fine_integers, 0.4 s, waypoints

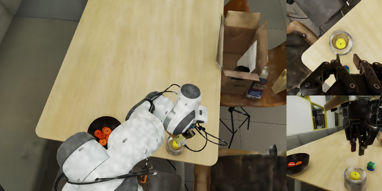R 327 -213 147, -1 0 -100, 62 78 0, 39. Camera -206 -173 1297, 51 12 -85, 23 -97 0
32658,-21255,14722,-10331,-29601,-44,3893

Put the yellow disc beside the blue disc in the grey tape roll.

31776,-20899,20344,-10349,-29614,-23,8314
